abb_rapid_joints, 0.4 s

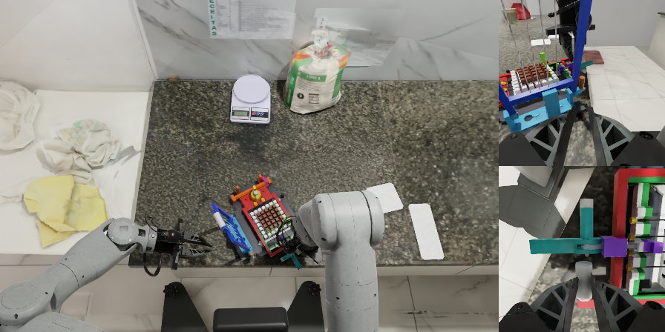R joints 37 -95 -90 -112 66 -8 13, 341 -181 37, 0 0 -100, 88 47 0, 16. L joints 21 -21 17 -95 -57 -22 -51, 330 110 112, -3 -92 -38, -100 4 0, 18. Camera 8 12 1236, 47 -2 -88, -2 -100 2
T_ROB_R: MoveAbsJ [37.3,-94.9,-90.0,-111.8,65.7,-8.5,12.5], vmax, fine, tool0;
T_ROB_R: g_MoveTo 15.7;
T_ROB_L: MoveAbsJ [20.7,-20.8,16.6,-94.9,-57.1,-22.0,-51.5], vmax, fine, tool0;
T_ROB_L: g_MoveTo 18.5;

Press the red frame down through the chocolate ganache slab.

T_ROB_R: MoveAbsJ [35.5,-94.9,-90.1,-110.8,65.5,-8.2,11.9], vmax, fine, tool0;
T_ROB_R: g_MoveTo 0.0;
T_ROB_L: g_MoveTo 18.9;
